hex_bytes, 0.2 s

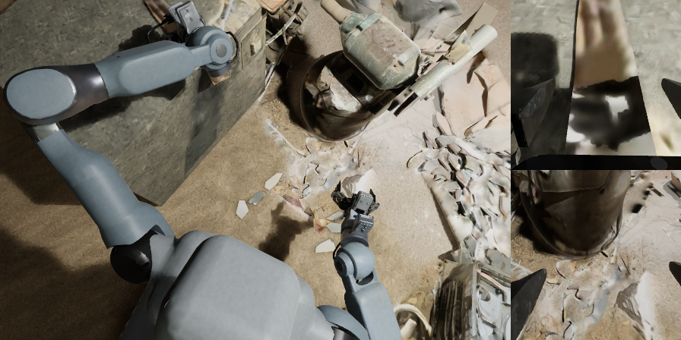R 328 1055 183, 23 57 79, 96 0 -28, 101. L -229 841 615, -44 63 64, 83 1 56, 87. Camera 1428, 0 98 22, 100 0 0

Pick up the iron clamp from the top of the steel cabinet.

8008008008008008000007CC7F68588017F680225D
